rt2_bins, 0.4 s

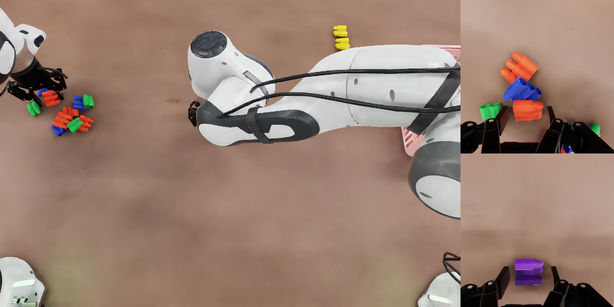R 427 47 19, 0 -1 -100, 6 -100 1, 62. L 506 528 19, -1 0 -100, 37 -93 -1, 59. Camera -2 0 892, 38 1 -93, 3 -100 0

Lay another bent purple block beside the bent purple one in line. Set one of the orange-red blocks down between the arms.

0 128 128 128 129 128 128 206 128 128 128 129 128 128 210
